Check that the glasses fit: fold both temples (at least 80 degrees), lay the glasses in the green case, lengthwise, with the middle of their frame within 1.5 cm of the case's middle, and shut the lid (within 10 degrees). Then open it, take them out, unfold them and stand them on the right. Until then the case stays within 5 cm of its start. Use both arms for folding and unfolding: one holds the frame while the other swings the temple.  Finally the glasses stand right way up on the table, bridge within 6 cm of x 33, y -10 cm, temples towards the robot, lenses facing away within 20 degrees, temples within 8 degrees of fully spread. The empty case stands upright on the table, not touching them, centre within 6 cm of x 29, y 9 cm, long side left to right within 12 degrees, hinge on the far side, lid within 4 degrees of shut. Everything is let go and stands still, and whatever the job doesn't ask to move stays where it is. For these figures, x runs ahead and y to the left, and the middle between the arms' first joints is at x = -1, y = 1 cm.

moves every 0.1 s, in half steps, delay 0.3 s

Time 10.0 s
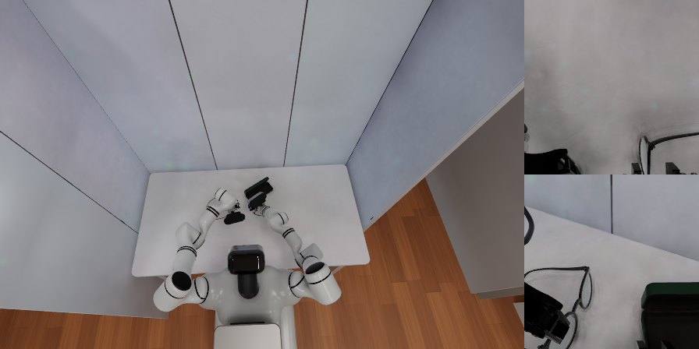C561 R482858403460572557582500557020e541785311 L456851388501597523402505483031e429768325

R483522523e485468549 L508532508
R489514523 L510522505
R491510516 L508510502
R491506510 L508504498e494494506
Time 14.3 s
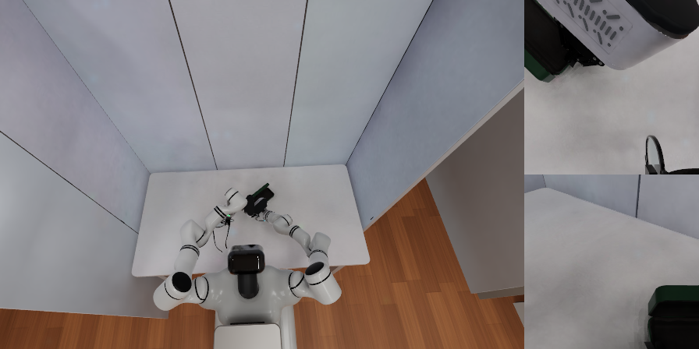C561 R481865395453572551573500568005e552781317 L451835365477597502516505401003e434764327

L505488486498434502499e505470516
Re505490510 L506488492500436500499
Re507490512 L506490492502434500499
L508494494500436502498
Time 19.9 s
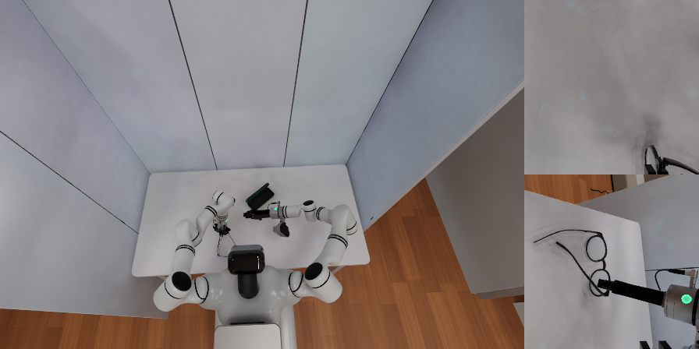C561 R475822368412547509454412508014e575745333 L443859355488597480594505467013e426765327

L500494504
L500494506500496500500
L500494506
L502496502
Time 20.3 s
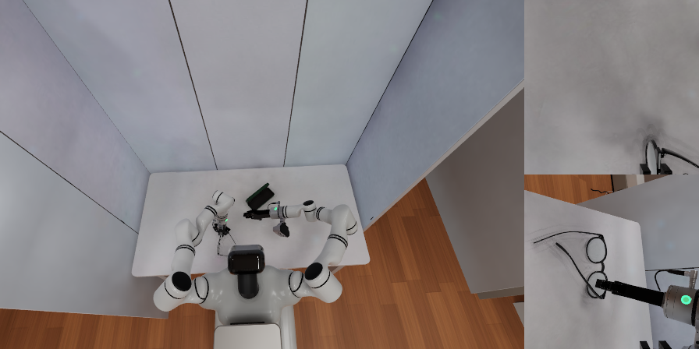C561 R475822368412547509454412508014e575745333 L443859355488597480594505468014e426765327

hold
hold
hold
L500500500500500498487
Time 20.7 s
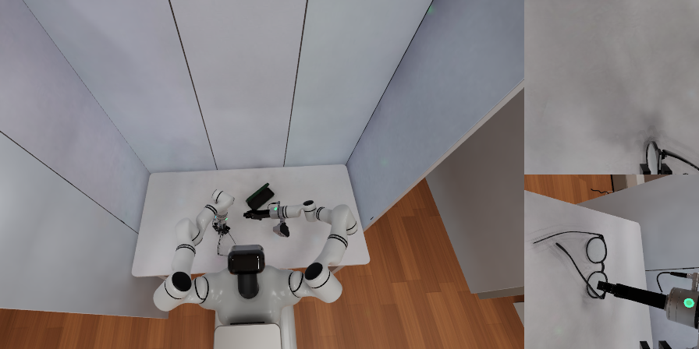C561 R475822368412547509454412508014e575745333 L443858356488597480595506469014e426764327

L500500500500500498487
L498502498500498500495
hold
hold
hold
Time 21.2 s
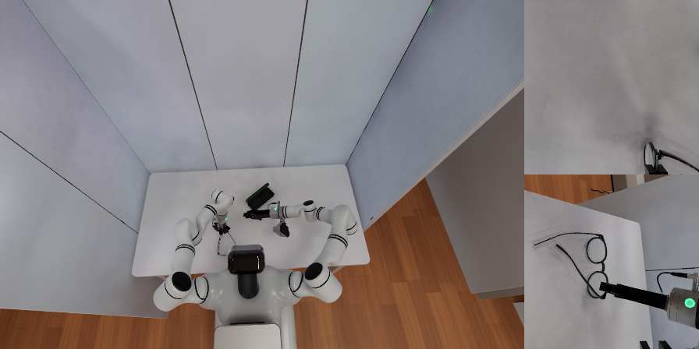C561 R475822368412547509454412508014e575745333 L443858356489597480595505470003e426764327

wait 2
L500494500
L502488500
L506472504
L510458507
L517444511502504500498
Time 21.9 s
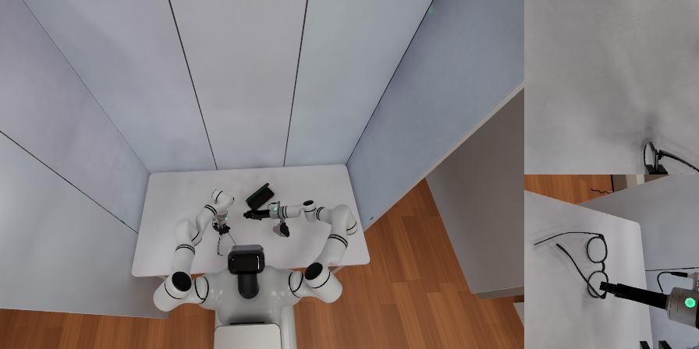C561 R475822368412547509454412508014e575745333 L443857355488597480595505470003e426764328

L521438513
L527432515502504500498
L529428518502506500498
L531432518502506500498
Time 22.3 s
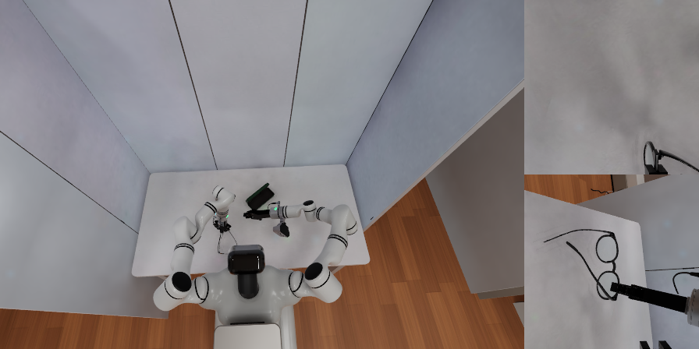C561 R475822368412547509454412508014e575745333 L446847356488597480595505469003e426761330

L527438515
L519454511502502500498
L512468509
L506484504
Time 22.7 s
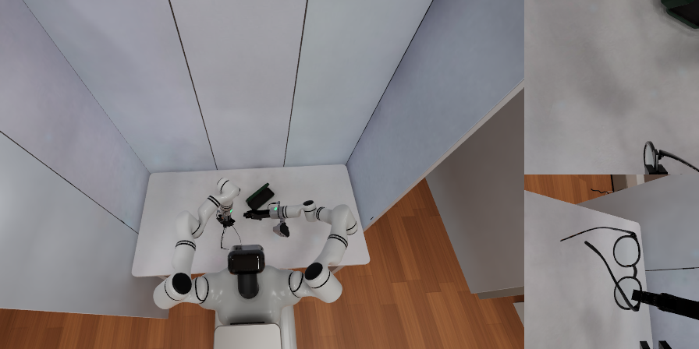C561 R475822368412547509454412508014e575745333 L452834359488597481594505466003e429755333

L504494504
hold
hold
hold
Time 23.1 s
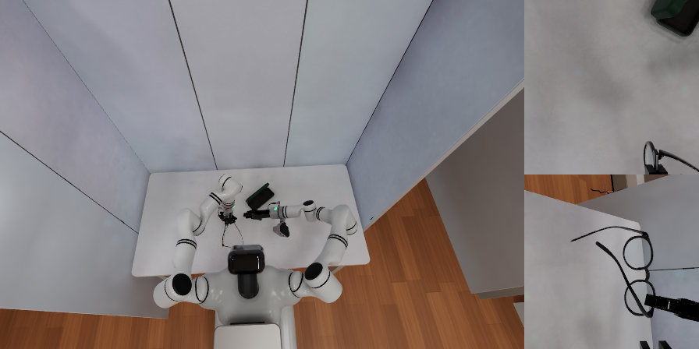C561 R475822368412547509454412508014e575745333 L453830360487598482594506465003e430752334

R496510492500500500486
R491520484500500500486
R483534471500500500495
R478544463
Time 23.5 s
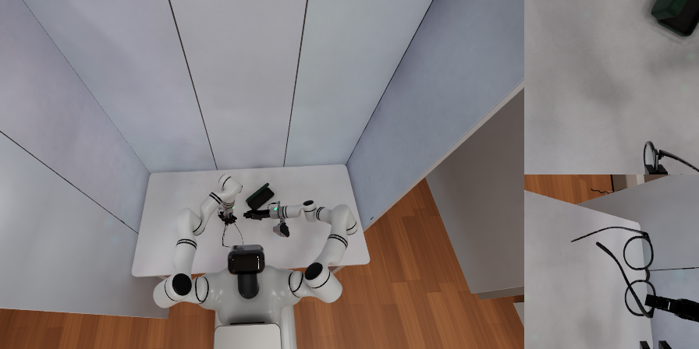C561 R475823368412547509453412508005e575746333 L453830360487598482594506465003e430752334

R468534452
R461520450
R454506456
R456502462e486516501
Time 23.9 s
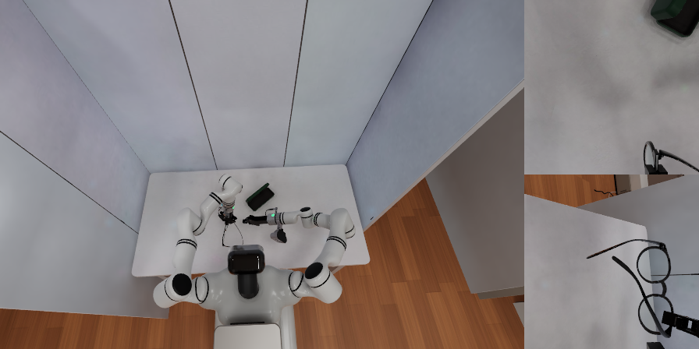C561 R471830360413548509453412508000e574752331 L453830360487598482594506465003e430752334

R455498470e482512505
R457502474
R465500486
R472498495
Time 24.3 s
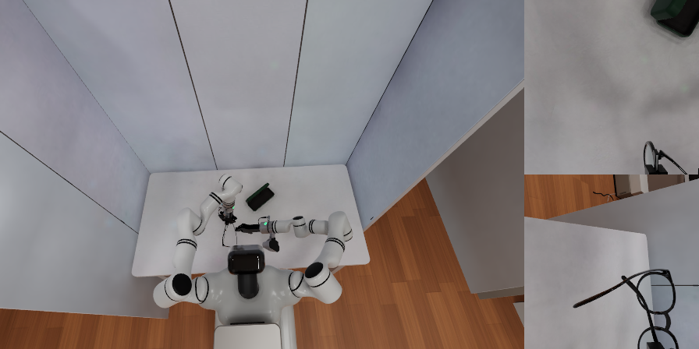C561 R460831351412547509453412507000e572756330 L453830360487598482594506465003e430752334

R492494498
R506490492
R527480471500498502500
R543474452
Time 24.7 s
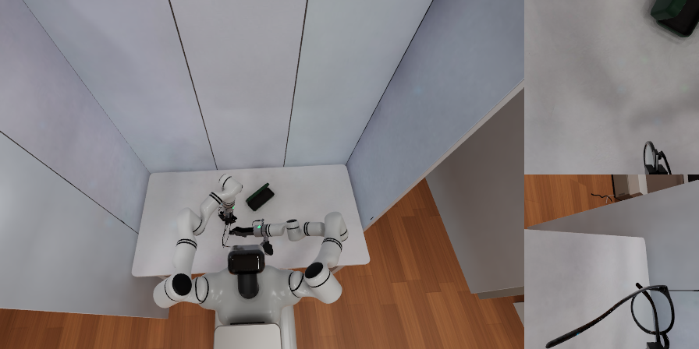C561 R456831349412547508453412508000e571758330 L453830360487598482594506465003e430752334

R538480428496496500500
R526488413494494500500
R514510423496492500500
R507530438496494498500
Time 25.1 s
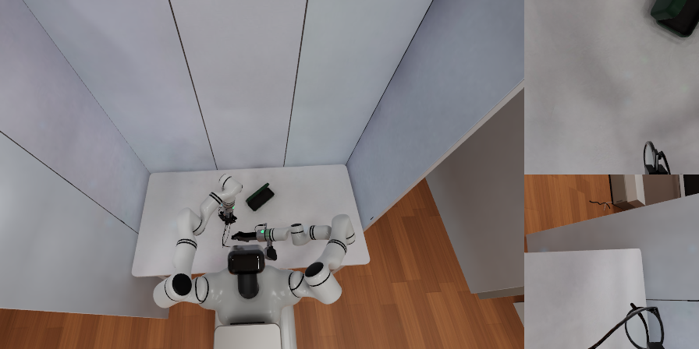C561 R461826337411546505455411508000e577757326 L453830360487598482594506465003e430752334

R501534486498500498500
R497530526500504500500
R495518558504508500500
R489502566506510500500
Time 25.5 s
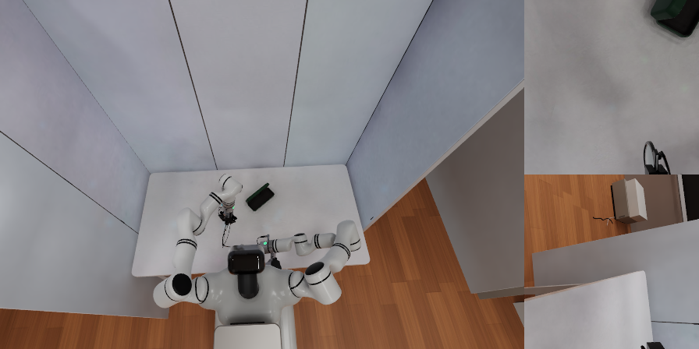C561 R463830325411546500454412508000e580760322 L453830360487598482594506465003e430752334

R481496565504508500500
R477498561502506500500e468492530
R473496553
R476498541
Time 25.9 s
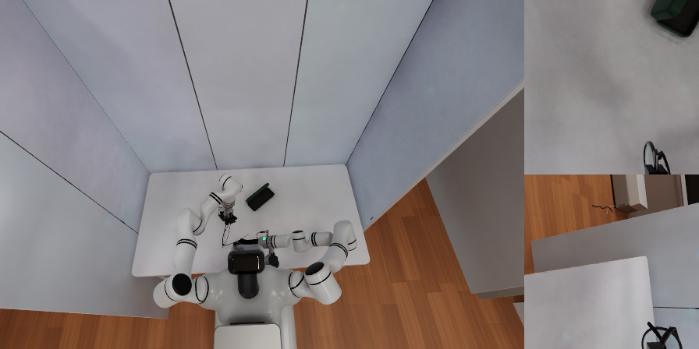C561 R461833338412547507454412509000e576761324 L453830360487598482594506465003e430752334

R477500527
R477498519
R484498509
R492500506
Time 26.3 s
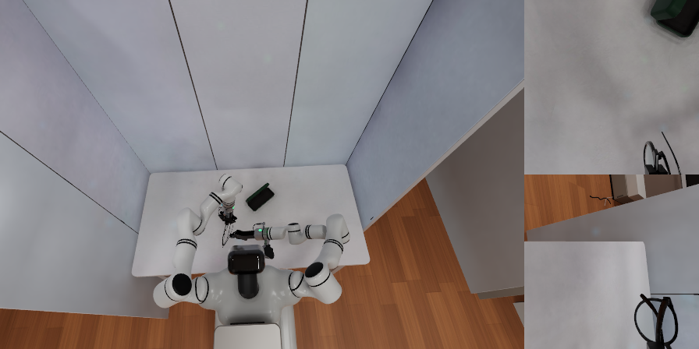C561 R456832347412547509454412508000e571759329 L453830360487598482594506465003e430752334

R506490506494490496500
R518482509488480491500
R519472523492480492500
R515474519494482494500e475456523
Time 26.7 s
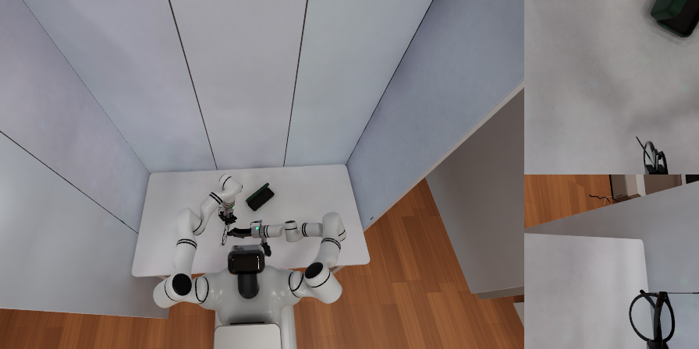C561 R454832346412548504453412511000e566756333 L453830360487598482594506465003e430752334

R510488509498488498500
R504498506
R500498502
hold
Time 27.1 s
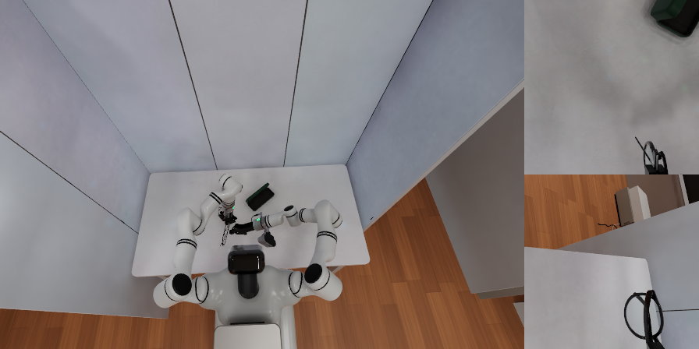C561 R457828349415551491448415510000e561746340 L453830360487598482594506465003e430752334

hold
R500500502502500500519
R500500502502500500519
R498502502500502500514
R496502502
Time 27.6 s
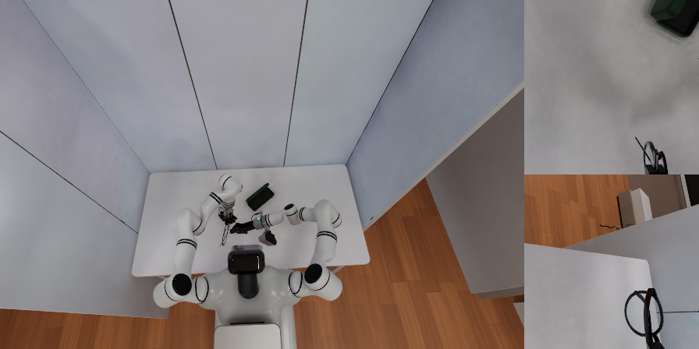C561 R457828349415551491448415509004e560746340 L453830360487598482594506465003e430752334

R488506499
R480510499
R478512499
R480512497
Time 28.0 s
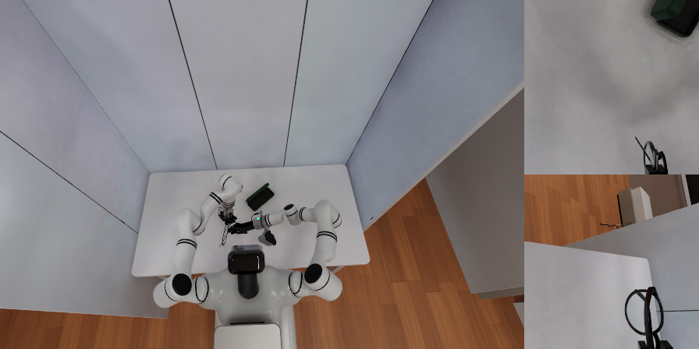C561 R457828349415551491448415510018e560747340 L453830360487598482594506465003e430752334

R486510497
R492508500
R496504502
hold
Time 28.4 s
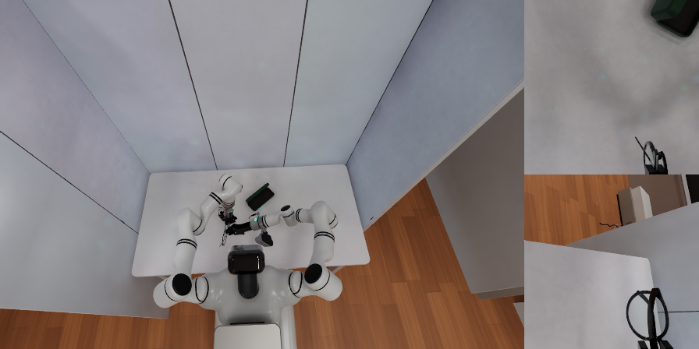C561 R453831349415551491448415510018e557749340 L453830360487598482594506465003e430752334

hold
hold
R498500500502500500482
R498500500500500500482
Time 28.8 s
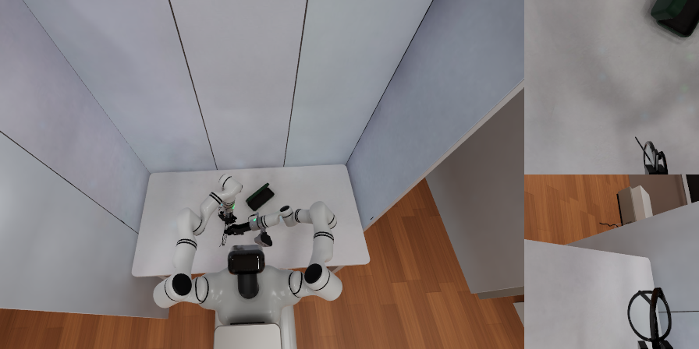C561 R453831349415551491448415510018e557749340 L453830360487598482594506465003e430752334

R500502500500502500492
hold
hold
hold
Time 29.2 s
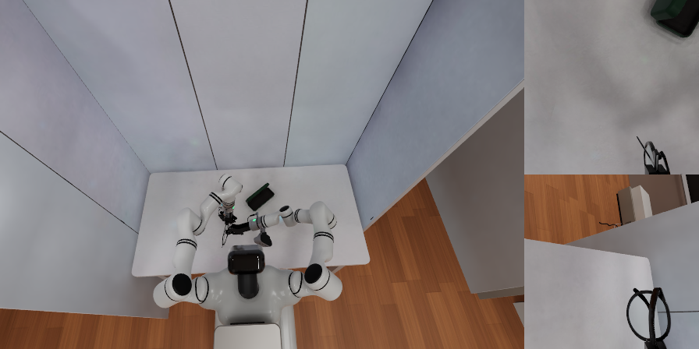C561 R452831349414551492449415509004e557750339 L453830360487598482594506465003e430752334

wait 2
L500498500500502500514
L500496500500502500511
L502478504500500500508
L504462506
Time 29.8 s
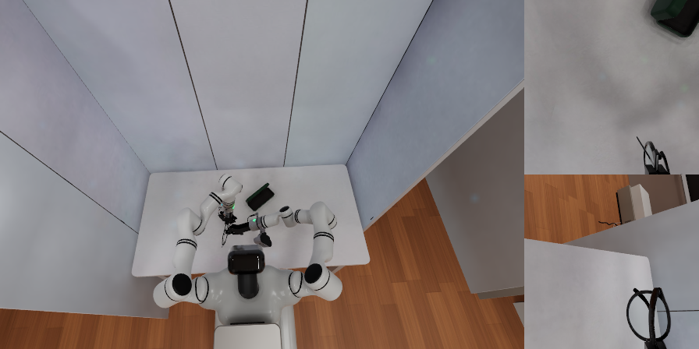C561 R452831349414551492448415509004e557750339 L453830360487598482594506465005e431751334

L499448514510502497500
L491440520520504491500
L479454517525506489500
L471472515527504489500
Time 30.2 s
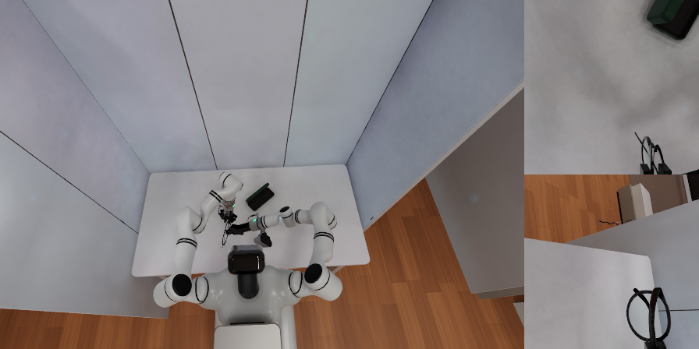C561 R453832349414551492448415510004e557750339 L454823362488598485593506464013e428750334

L480490507514502493500
L486500501e476494497
Le490490501
hold
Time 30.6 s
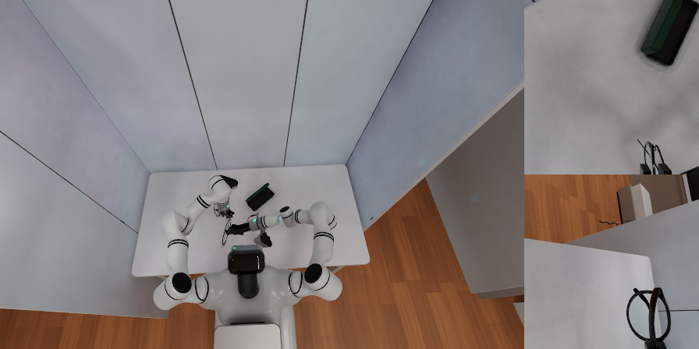C561 R452832349414551492448415510004e557750339 L451816365496600501592504462013e418751333

hold
hold
R508500506508498498496
R515502513518496497496
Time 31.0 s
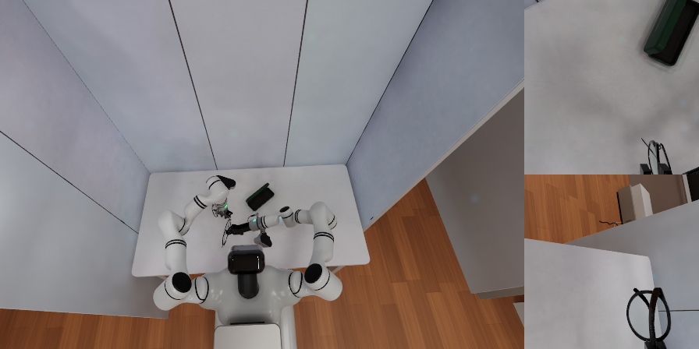C561 R452832349414551492448415509004e558750339 L451816365496600501592504462013e415751333

R533506530536494492496
R546508540553492489496
R559510553563488485496 L498498500504500498500e482488499
R567512558569486480496 L496496502508502496500e470490496
R567512560569484474496 L494492502514502495500
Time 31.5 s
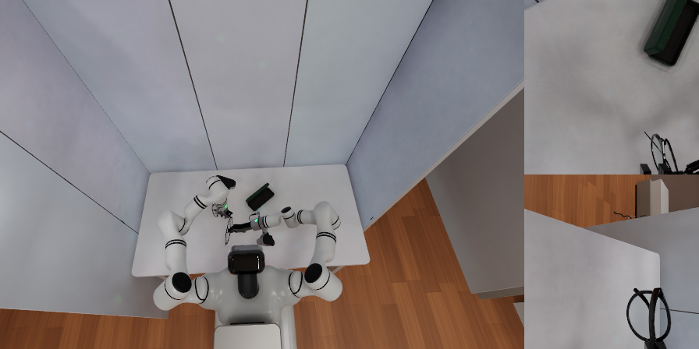C561 R457832354417555501445418483004e563748338 L451816365496600501592504462013e414751332

R565514555568482469496 L500494500522504491500
R563514555564478465496 L516502501527506489500
R563516553560478463496 L526508501527504487500
R559516553556474457496 L534512498521504489500
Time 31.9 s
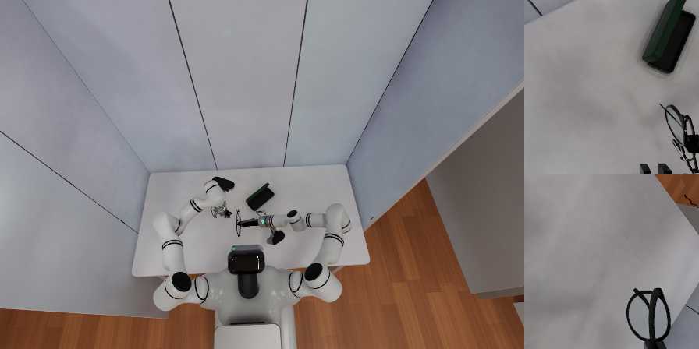C561 R470834365426564521439450438004e571746335 L451814365500599513591505459013e409752330

R558518549552474455496 L534516496514502493500
R551514551551468451496 L526512495508502496500
R554520547545468448496 L516508493
R545516550541462446496 L508504494
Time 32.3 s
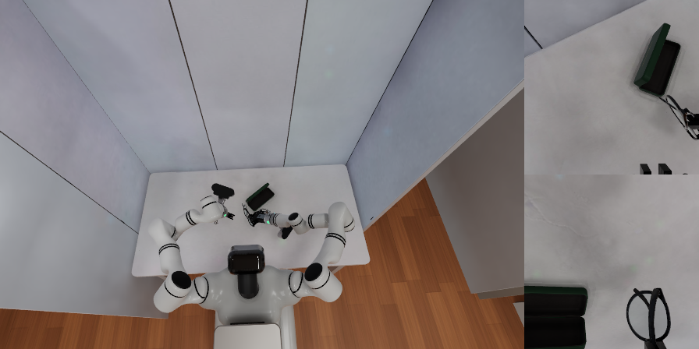C561 R482837376441571537447501415004e570742336 L457816367507595529591506459013e405757327

R546522544533462444497 L506502494
R546528540525464443497 L504502494
R542530538521460443497 L504502494
R538530536515458443497 L502502494
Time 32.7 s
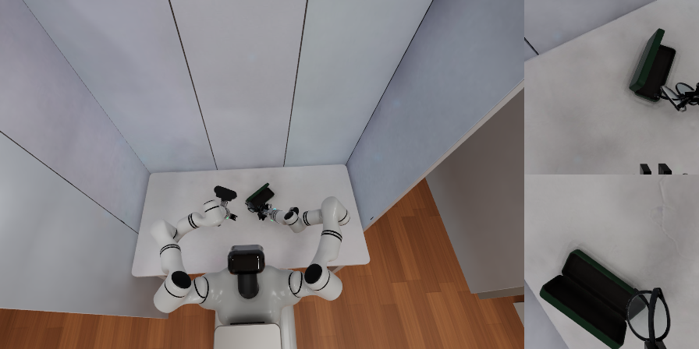C561 R494841386460579547483544412004e564738340 L458816367508595530591506458013e406759326

R536532534511456442497 L502502494
R531532528505460450497 L502502496
R527530521500464456497
R517522515500476470497
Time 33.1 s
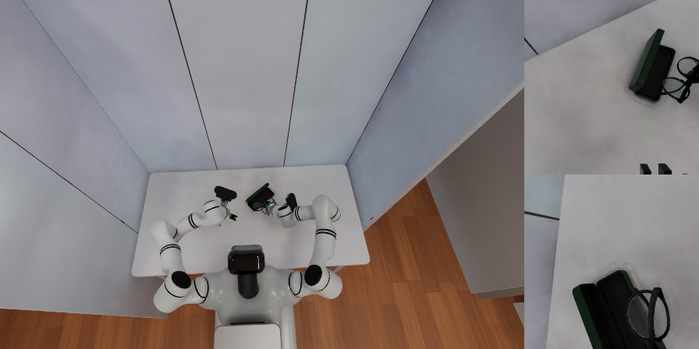C561 R503847394481585548535552422004e556738342 L459816366508595530591506458013e406759326

R508516506499486482497
R504510500498492492497e498516498
R502504500e506512496
R506504498
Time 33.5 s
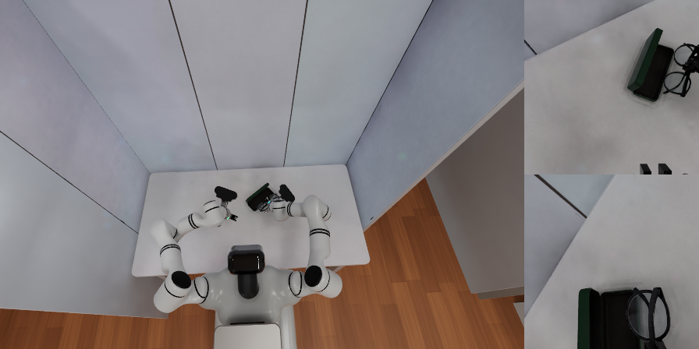C561 R507851398492588546561541432004e549740343 L459817366508595530591506458013e406759326

R504502500
hold
hold
R494504508
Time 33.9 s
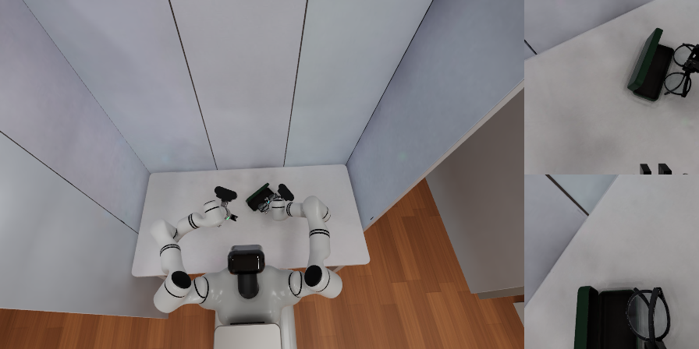C561 R507852398492589546562540433004e549742343 L459817366508595530591506458013e406759326

R485508517
R467512528
R454518538e461552488
R456526530e465562482
R475540511
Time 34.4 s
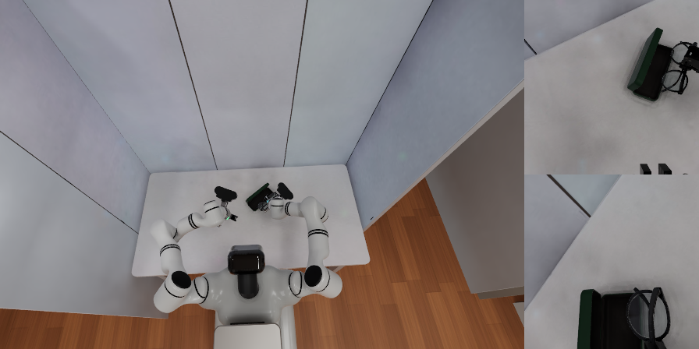C561 R505853403493589546563540433004e545745342 L459817366508595530591506458013e406759326

R486538503
R484528501
R490520497e491528486
R494514496e499524488
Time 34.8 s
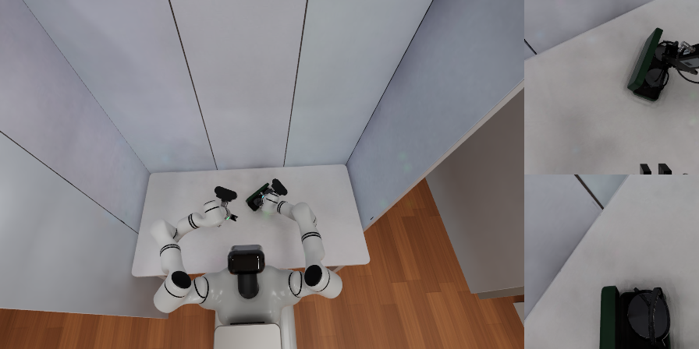C561 R500858408493588546562540433004e538754339 L459817366508595530591506458013e406759326

R502510496
R500504498
hold
hold
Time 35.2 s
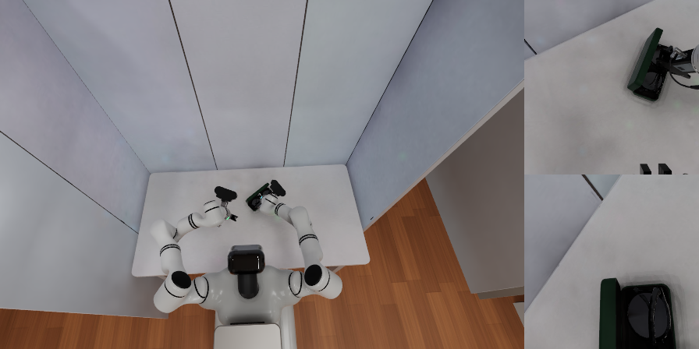C561 R498861408492589546562540433004e536758337 L459817366508595530591506458013e406759326

hold
R500502498502500500514
R500500498502500500511
R502500500500498498507
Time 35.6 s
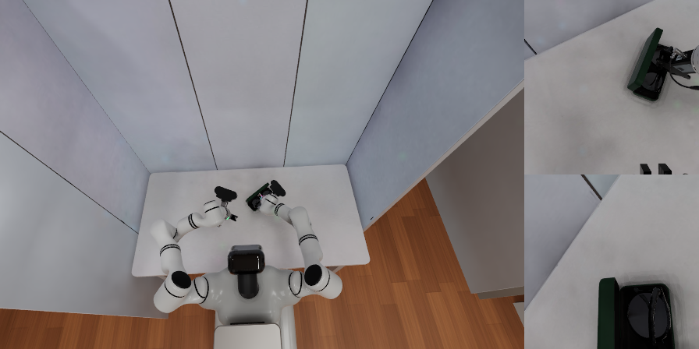C561 R498861408492589546562540433004e536758337 L459817366508595530591506458013e406759326

R504498504
hold
R494502496
R500492494
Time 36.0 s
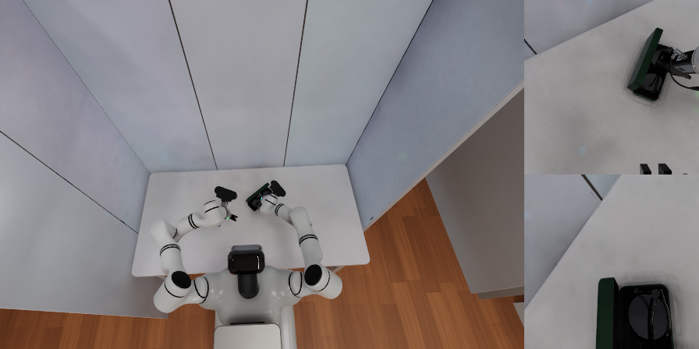C561 R499861409493588546562540433014e536758337 L459817366508595530591506458013e406759326

R502480492
R511452489504500502500
R515430485508502506500
R496418498512502507500
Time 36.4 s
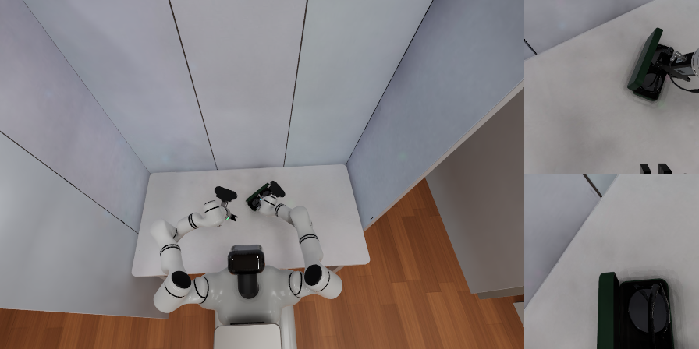C561 R497858406491588546561541433014e540755339 L459817366508595530591506458013e406759326

R475416511514502509500e532478506
R438440535512498509500e480498503
R431472559508500504500
R429502552
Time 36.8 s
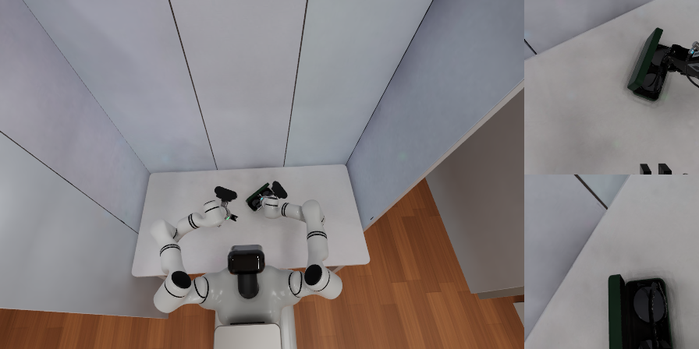C561 R493844404486585551558549435014e544750341 L459817366508595530591506458013e406759326

R432520539502500504500
R469532510
R489532485
R513522481
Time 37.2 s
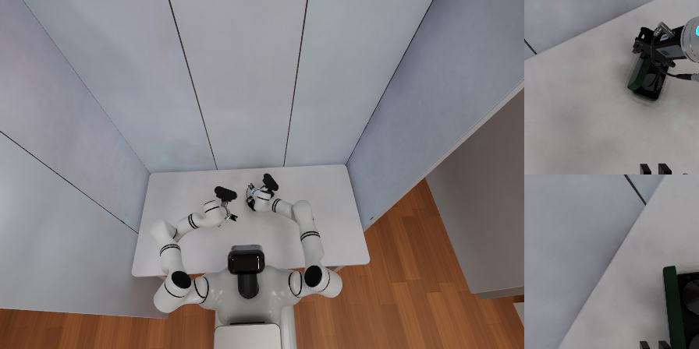C561 R481843416485582555556553437014e535751340 L459817366508595530591506458013e406759326

R521512479
R527506483
R529506487
R527506487
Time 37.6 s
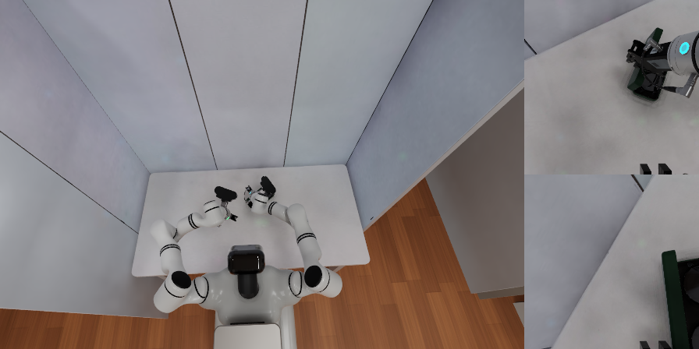C561 R481847412483582555556554437014e534754339 L459817366508595530591506458013e406759326

R525508485
R529502481
R533494480
R545496486506500502500
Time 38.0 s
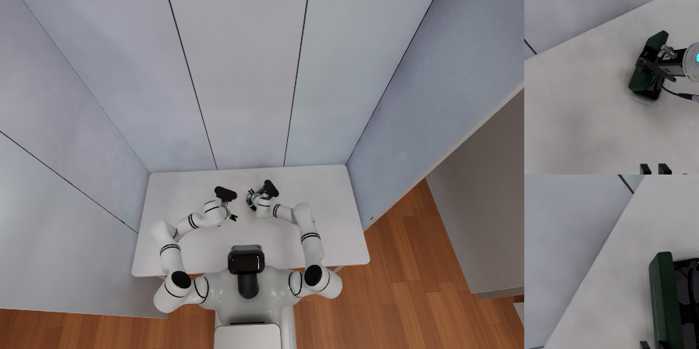C561 R485848408483582555556554437014e540754339 L459817366508595530591506458013e406759326

R556504493512502507500
R566520499516502509500
R566528503518500509500
R556528499512500507500
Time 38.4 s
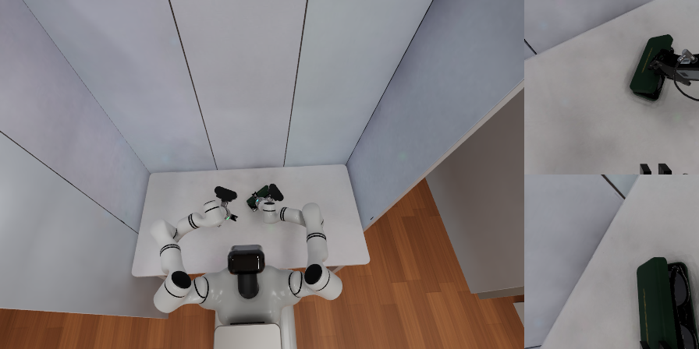C561 R492848404481579558554558439014e550756337 L459817366508595530591506458013e406759326

R540520498508502506500
R518508501504502504500e521524475
R510504501
hold
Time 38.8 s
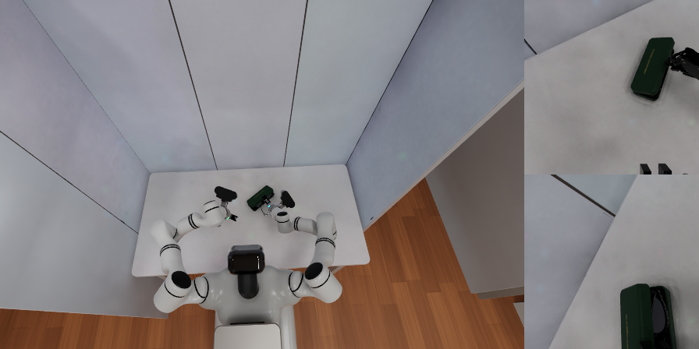C561 R502852405476572565549567444014e561763331 L459817366508595530591506458013e406759326

hold
hold
hold
hold
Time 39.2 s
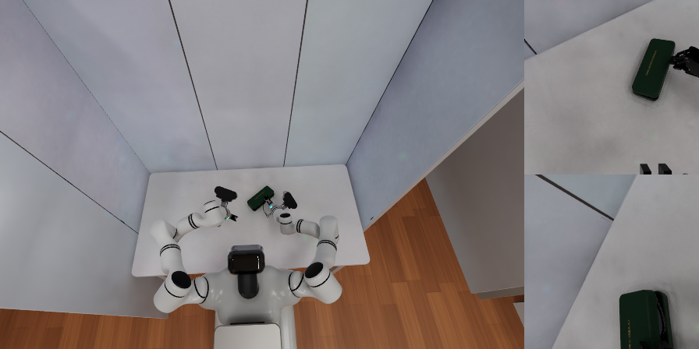C561 R503853405476572566549567444014e563765329 L459817366508595530591506458013e406759326

hold
R500506502500498500536
R498512502500496502536
R496520504498496504524
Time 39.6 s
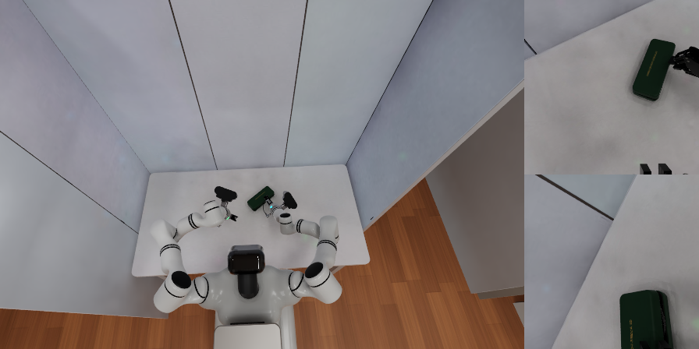C561 R503853405476572566549567444014e563765329 L459817366508595530591506458013e406759326

R494524504496494504506
R490520507
R481512513
R479506513
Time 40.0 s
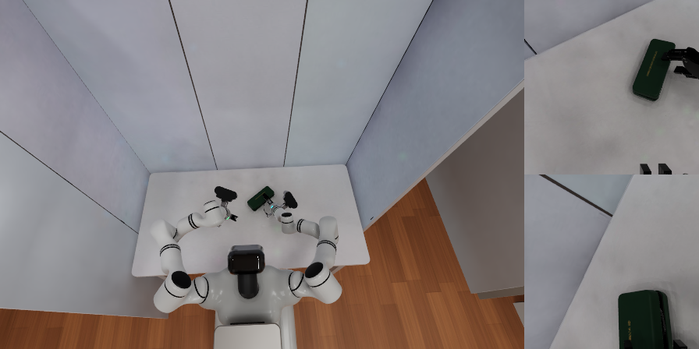C561 R503857406473572564549567445049e562766329 L459817366508595530591506458013e406759326

R481500511e484508499
R488494509e492506500
R490494503
R494486504
